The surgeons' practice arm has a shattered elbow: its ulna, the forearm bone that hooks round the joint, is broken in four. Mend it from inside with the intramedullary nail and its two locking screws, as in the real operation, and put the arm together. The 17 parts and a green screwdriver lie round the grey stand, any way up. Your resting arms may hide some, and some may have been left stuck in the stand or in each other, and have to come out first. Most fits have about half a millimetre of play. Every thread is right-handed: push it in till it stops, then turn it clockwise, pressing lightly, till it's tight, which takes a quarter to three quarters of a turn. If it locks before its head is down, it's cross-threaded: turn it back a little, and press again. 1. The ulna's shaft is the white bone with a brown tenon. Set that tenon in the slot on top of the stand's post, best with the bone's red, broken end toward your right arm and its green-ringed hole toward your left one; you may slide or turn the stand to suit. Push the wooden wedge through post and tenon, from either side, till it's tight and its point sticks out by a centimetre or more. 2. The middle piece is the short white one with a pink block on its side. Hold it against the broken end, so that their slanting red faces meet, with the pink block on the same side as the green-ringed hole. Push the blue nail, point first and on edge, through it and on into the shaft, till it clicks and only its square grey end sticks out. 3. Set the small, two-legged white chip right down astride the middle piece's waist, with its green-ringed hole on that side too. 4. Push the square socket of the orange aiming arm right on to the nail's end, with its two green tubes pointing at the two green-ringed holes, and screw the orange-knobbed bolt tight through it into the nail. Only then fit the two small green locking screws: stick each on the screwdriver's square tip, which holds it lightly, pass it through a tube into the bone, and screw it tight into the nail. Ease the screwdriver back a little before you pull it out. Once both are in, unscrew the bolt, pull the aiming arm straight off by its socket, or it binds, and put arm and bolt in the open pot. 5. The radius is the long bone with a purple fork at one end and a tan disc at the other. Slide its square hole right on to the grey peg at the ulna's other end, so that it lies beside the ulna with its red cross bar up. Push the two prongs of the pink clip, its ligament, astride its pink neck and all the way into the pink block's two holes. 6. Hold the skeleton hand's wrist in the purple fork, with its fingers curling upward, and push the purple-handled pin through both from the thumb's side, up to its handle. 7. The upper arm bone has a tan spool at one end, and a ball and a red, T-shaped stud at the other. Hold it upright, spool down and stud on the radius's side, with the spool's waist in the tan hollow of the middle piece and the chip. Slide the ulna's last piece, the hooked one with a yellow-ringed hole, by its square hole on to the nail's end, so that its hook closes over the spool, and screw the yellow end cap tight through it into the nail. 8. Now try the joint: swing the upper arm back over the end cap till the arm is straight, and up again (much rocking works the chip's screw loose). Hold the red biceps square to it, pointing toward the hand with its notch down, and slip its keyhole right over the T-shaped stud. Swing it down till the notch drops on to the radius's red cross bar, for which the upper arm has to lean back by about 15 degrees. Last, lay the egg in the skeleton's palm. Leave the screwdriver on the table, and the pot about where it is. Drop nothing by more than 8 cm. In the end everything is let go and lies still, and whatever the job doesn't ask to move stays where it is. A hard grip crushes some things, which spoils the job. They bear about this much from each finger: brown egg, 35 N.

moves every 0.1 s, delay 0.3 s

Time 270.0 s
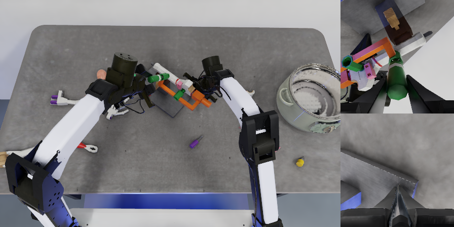C564 R525729382456586525575550457000 L490678364547568557449468580024

R501504498 L501501501489484487490
R501504498 L501501501494491493490
R501504498 L501501501497496497490
R501504498
R501504498
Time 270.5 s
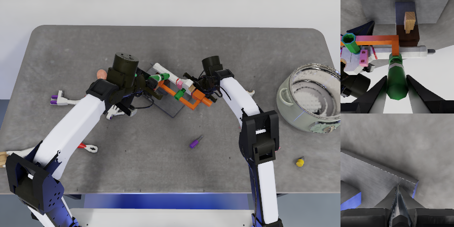C564 R525729382456586525575550457000 L491677364546568557422501562024

R501504498
R501504498
R501504498
R501504498
R501504498
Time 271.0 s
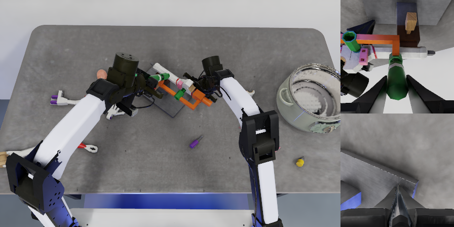C564 R525729382456586525575550457000 L491677364546568557421503561024

R502504498
R501504498
R501504498
R501504498
R501504498 L500501500508512511490
R501504498 L500501501516524521490
R501504498 L500501501522532528490
R501504498 L500502501523534530490
R501504498 L500502501524534531490
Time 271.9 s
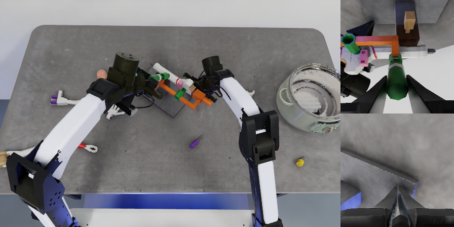C564 R525729382456586525575550457000 L491677365546568557425495566024

R501504498 L500502501524535531490
R501504498 L499501501524535531490
R501504498 L500501501524535531490
R502504498 L499501501516523520490
R501504498 L499501501508511510490
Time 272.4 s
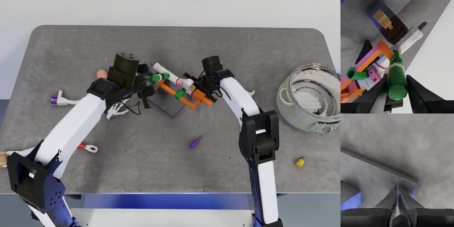C564 R525729382456586525575550457000 L491678365546568557479446581024

R501504498 L500501500502503503490
R501504498
R501504498
R501504498
R501504498
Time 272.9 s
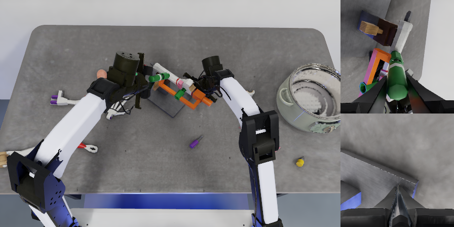C564 R525729382456586525575550457000 L491678365545568557511432572024

R501504498
R501504498
R502504498
R501504498
R501504498
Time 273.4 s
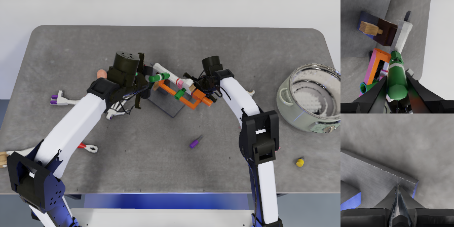C564 R525729382456586525575550457000 L491678365545568557512431572024

R501504498
R501504498 L500501501509513512490
R501504498 L500501501518526524490
R501504498 L501501501524535531490
R501504498 L500501501526537533490
R501504498 L500500501526538534490
R501504498 L501500501526538534490
R501504498 L500500501526538534490
R501504498 L500500502526538533490
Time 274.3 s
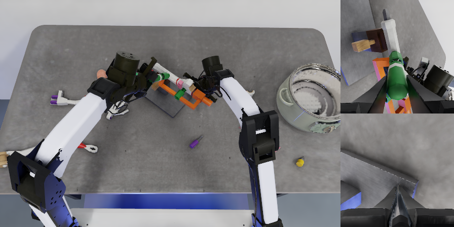C564 R525729382456586525575550457000 L491678365545568558562430534024

R501504498 L500500502526538533490
R501504498 L501500501526538533490
R501504498 L501500501527538533490
R501504498 L501500501527538533490
R501504498 L501500501526538533490
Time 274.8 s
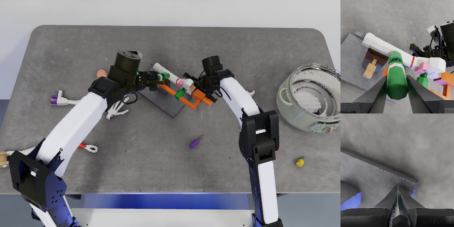C564 R525729382456586525575550457000 L491678366545568558589470465024

R501504498 L501500501526538533490
R501504498 L501500501517524521490
R501504498 L501500501508511509490
R501504498 L501500501502503502490
R501504498
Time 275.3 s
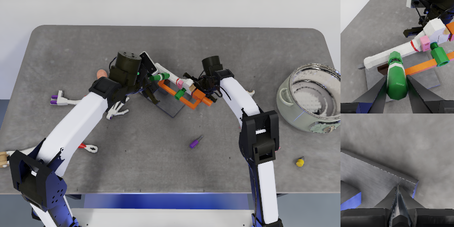C564 R525729382456586525575550457000 L492678366545568558554531422024

R501504498
R501504498
R501504498
R501504498
R501504498
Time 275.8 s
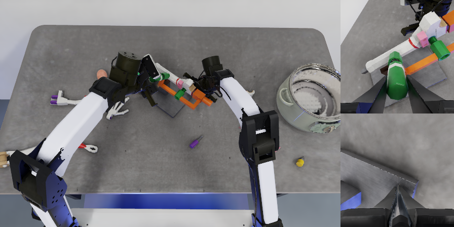C564 R525729382456586525575550457000 L492678366545568558547537420024

R501504498
R501504498
R501504498
R501504498
R502504498 L501500500510515513490
R501504498 L501501500521531527490
R501504498 L500501500517525522490
R501504498 L500501500508512510490
R502504498 L500501500501503502490
R501504498
R501504498
R501504498
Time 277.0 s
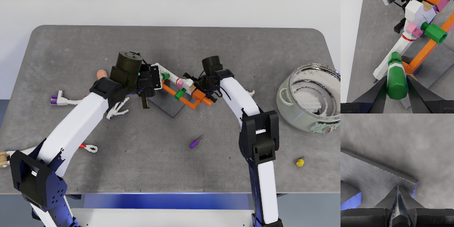C564 R525729382456586525575550457000 L492678366545568558513559421024

R501504498
R501504498
R501504498
R501504498
R502504498
R501504498
R501504498
R501504498 L500501500510515514490
R501504498 L500501500520531528490
R502504498 L500501500517525522490
R501504498 L500501500508512511490
R501504498 L500500500502503503490
R501504498
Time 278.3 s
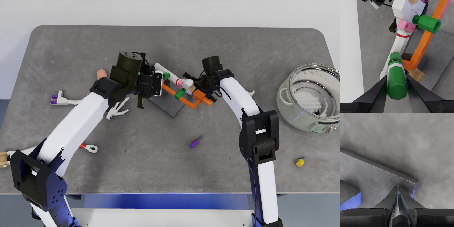C564 R525729382456586525575550457000 L492678366545568558486569429024

R501504498
R501504498
R502504498
R501504498
R501504498
R501504498
R502504498
R501504498
R501504498
R502504498 L500501500510515514490
R501504498 L500500500520531527490
R501504498 L500500500517525522490
R501504498 L500500500508512511490
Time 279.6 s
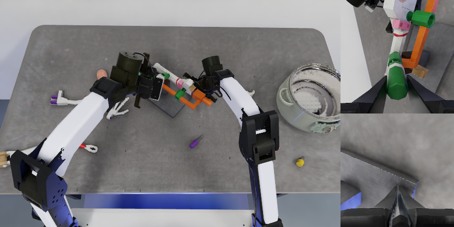C564 R525729382456586525575550457000 L492678366545568558474572436024

R501504498 L500500500502503503490
R501504498
R501504498
R501504498
R501504498
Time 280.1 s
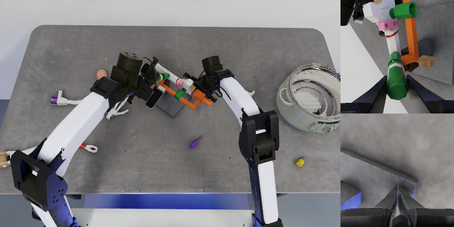C564 R525729382456586525575550457000 L492678366545568557446572457024

R501504498
R501504498
R501504498
R502504498
R501504498
R501504498
R501504498 L500500500510516514490
R501504498 L500501500520531527490
R501504498 L500501500517525522490
R502504498 L500500499509513511490
R501504498 L501501498502505504490
R501504498 L501501498500503502490
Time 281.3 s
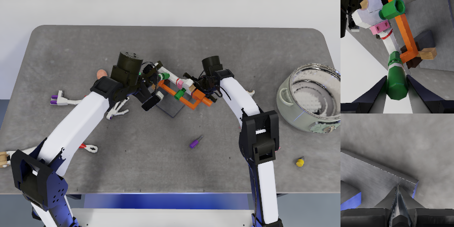C564 R525729382456586525575550457000 L492678366544569558428565478023

R501504498 L501501498
R501504498 L501501497
R501504498 L501501497
R501504498 L500501498
R501504498 L500501498
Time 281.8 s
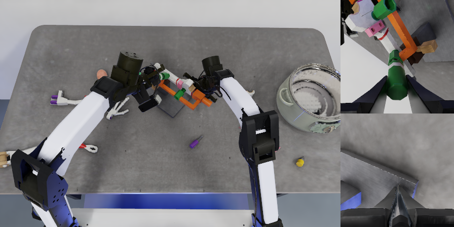C564 R525729382456586525575550457000 L492678366544568558422561487023

R501504498 L500501498
R501504498 L500501498
R501504498 L500501498
R501504498
R501504498 L501500499498499498490
R501504498 L501500499496497497490
R501504498 L501500499495496496490
R501504498 L501500499495496496490
R501504498 L500499499495496496490
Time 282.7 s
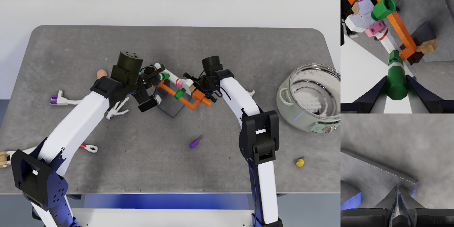C564 R525729382456586525575550457000 L492678366544569558422561487022

R501504498 L500499498496496496490
R501504498 L499499497497496496490
R501504498 L499498497497496496490
R501504498 L499497496497497497490
R501504498 L498496495498498498490
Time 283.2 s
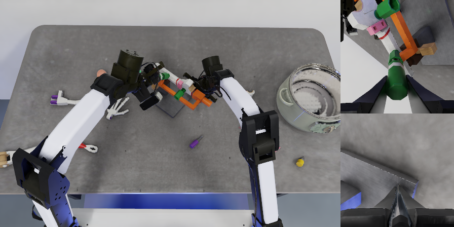C564 R525729382456586525575550457000 L492677366544570557425563480022

R501504498 L496493493
R501504498 L495491491
R501504498 L495492492
R501504498 L497493494
R501504498 L498495497
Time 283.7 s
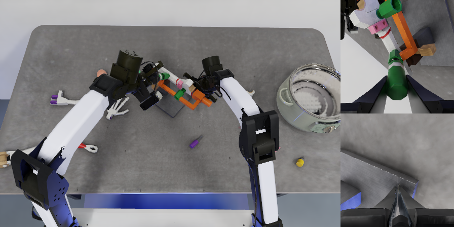C564 R525729382456586525575550457000 L491677365544570557426564478022

R502504498 L498495498
R501504498 L499495499
R501504498 L499495499
R501504498 L499495499
R501504498 L499496499
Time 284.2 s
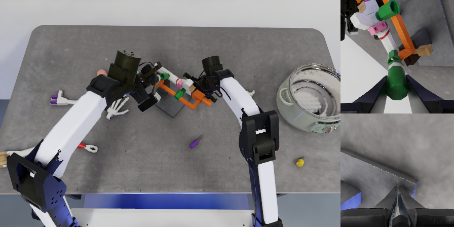C564 R525729382456586525575550457000 L491676364544571556426564477022

R501504498 L500497499
R501504498 L500498500
R502504498
R501504498
R501504498
R501504498
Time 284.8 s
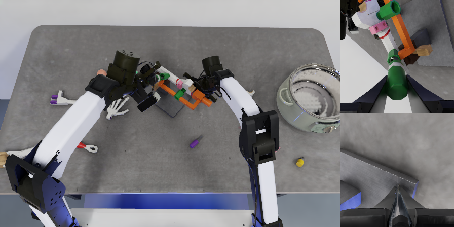C564 R525729382456586525575550457000 L490675363544571556427564476022

R502504498
R503499498 L498496498501501501490
R504494497 L496493496502502501490
R507484497499501500500 L493487491504502501490
R510475496499503502500 L491483488505501501490
R512472505501510509514 L494478487506496494490
R511471514504517516513 L498477488506491487490
R510477519504523524527 L503473491506485477490
R510479520504526529518 L504470492506481469490
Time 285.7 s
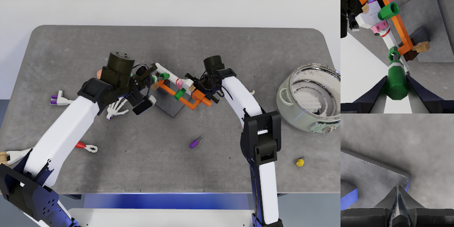C564 R527727380457587523574549454001 L487671359544569557427565478022

R512476516504526532516 L504469490504480463490
R514471512504525533508 L503467489504480460490
R514466505504521534500 L501467486503483458490
R515465499504519535500 L498467483502485457490
R516463489503515535500 L495468480501488456490
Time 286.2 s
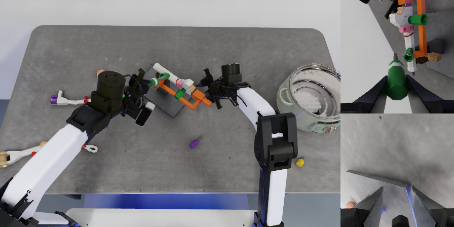C564 R535725383443570543532567433033 L488663350552548570463587468022

R517460482502512534500 L493469478500490456490
R516458473502508533500 L494478480498494459490
R515458467502506532500 L495486483496497462490
R512458458501503531500 L503506492492500470490
R511458453501500530500 L511520499490503476490
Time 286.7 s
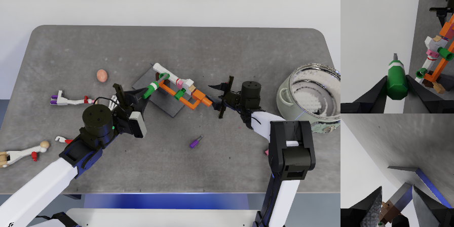C564 R543717376432540562477569431035 L487656339559516579526589463022

R507459450501497526500 L516536502487506482490
R504462449500496523500 L517543503486507485490
R492467463501495517500 L515546501485507487490
R484473479501495513500 L513546498484506487490
R481480494502496508500 L510546493483506487490
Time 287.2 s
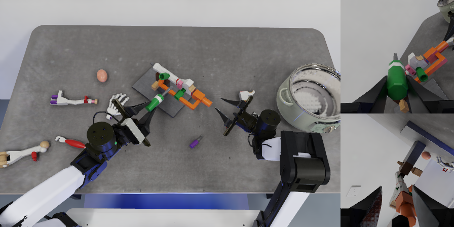C564 R548706355426511566446549431035 L492670336566511574552565444022

R482486503502498504500 L508547490482506487490
R489489504 L506546486481506487490
R496490502 L504545482480505488490
R499491500 L501542478480504488490
R499490499503498500500 L499541477480504489490
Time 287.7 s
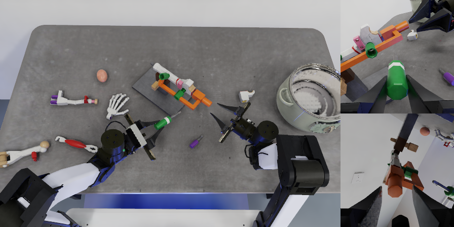C564 R542700349423501563442540429035 L496699332576523560552534422022

R499491499503498500500 L498533481485503491490
R499491499503498501500 L498526486490502492490
R500493499 L499515494496500494490
R500495499 L500508500500499496490
R500497499 L500502503503498498490
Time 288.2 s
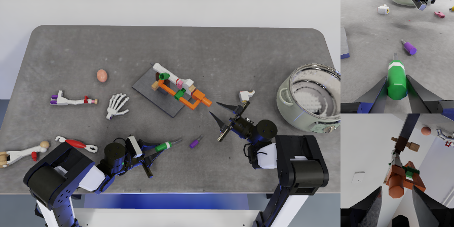C564 R541699350423500563442540429035 L496722320584533544547497412022

R500498500 L499503503502498499490
L498502503502498500514
L498501503501498501512
L498501503501498501510
L498499504
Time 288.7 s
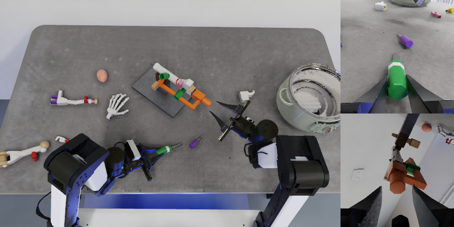C564 R541698350422499563443541429035 L496726318585529543547493412023

L499497504503498500500
L499497504503498500500
L497495502
L495493500
L491487497
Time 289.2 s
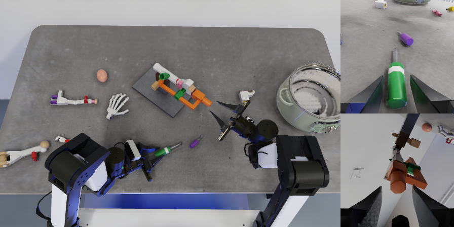C564 R541698350422499563443541429035 L496727319585530543547492412033

L489483495
L487477493
L486474492
L489479492
L492487493
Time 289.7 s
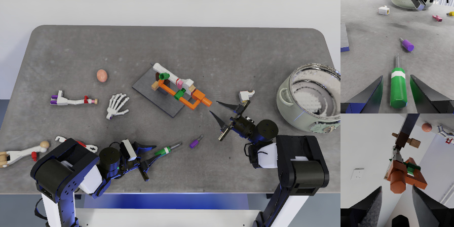C564 R541698350422499563443541429035 L492721318584529545549494413033

L495496495
L498499498
hold
hold
hold
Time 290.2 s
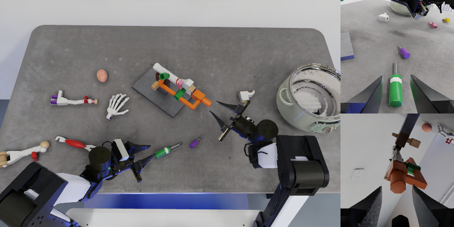C564 R541698350422499563443541429035 L489713315585529545548494413033

hold
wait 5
R495500503
R491499506
R492500505
R493501505
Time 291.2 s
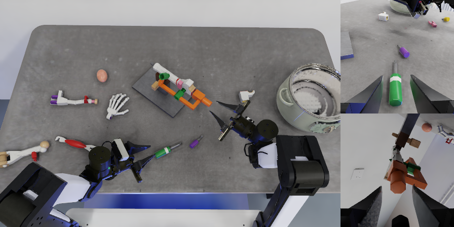C564 R541698350422499562443541429035 L488713315585530544548494412033

R493501506
R492500506
R493501506
R494501505
R494501505
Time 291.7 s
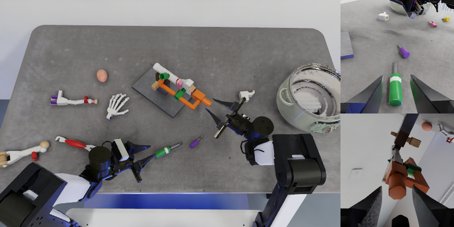C564 R538697352421498562443541429035 L488713315585529544548494412033

R494501505
R496501503500501499464
R498501502500501499464
R499501501500501499478
R499501501500501500480
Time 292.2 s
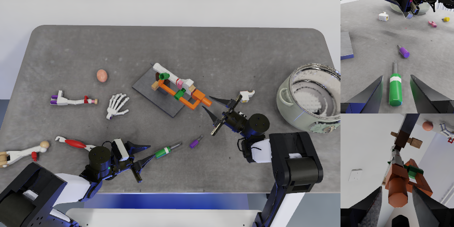C564 R535697354421498562443541429029 L488713315585529544548494412033

R499501501500501500480
R499500501500501500480
hold
hold
hold
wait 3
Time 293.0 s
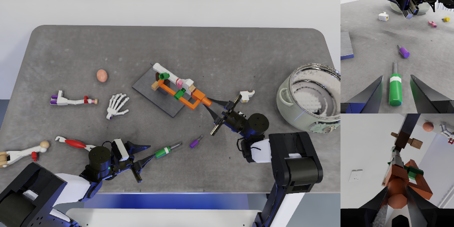C564 R535697355422499562443541429020 L488713315585529544548494412033

R500500500517501486490
R500500499534501472490
R501501499545501463490
R501501499548501461490
R501501498548501460490
R502501498548501460490
R502501498549500460490
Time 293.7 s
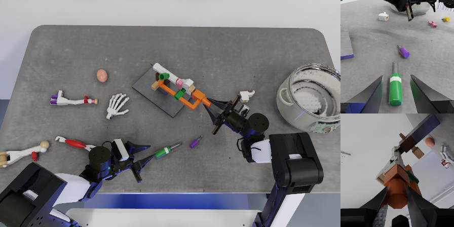C564 R535697355422499563462580454020 L488713315585529544548494412033

R502501499549500460490
R502501499549500460490
R502501499549500460490
R502501499548500460490
R502501498548500460490
